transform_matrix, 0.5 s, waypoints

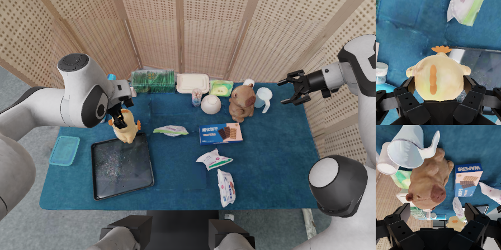R 656 -425 233, 0 70 -72, -100 -1 0, 85. L 507 251 231, 1 1 -100, -91 -41 -1, 74. Camera 236 -32 880, 36 1 -93, 5 -100 1
right matrix: 0.006 -1.000 -0.005 0.656 -0.718 -0.008 0.696 -0.425 -0.696 -0.001 -0.718 0.233; gripper: 0.085
left matrix: 0.406 -0.914 0.006 0.507 -0.914 -0.406 0.010 0.251 -0.006 -0.010 -1.000 0.231; gripper: 0.074

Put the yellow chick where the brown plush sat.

right matrix: 0.006 -1.000 -0.005 0.656 -0.719 -0.008 0.695 -0.425 -0.695 0.000 -0.719 0.233
left matrix: 0.562 -0.826 -0.038 0.635 -0.825 -0.563 0.044 0.257 -0.058 0.007 -0.998 0.194; gripper: 0.034
